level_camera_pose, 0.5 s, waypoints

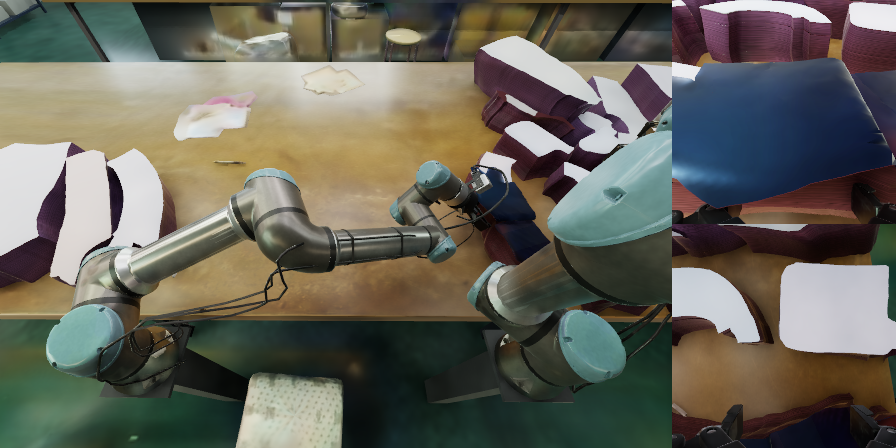R 675 509 456, 11 99 -1, -12 0 -99, 86. L 478 708 546, 75 66 5, 7 0 -100, 87. Camera 763, 0 81 59, 100 0 0
R669627364511599499488500401086 L619677386575566505507500400087

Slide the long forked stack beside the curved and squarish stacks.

R676595392489599500498500400086 L631678385575566506509500400088
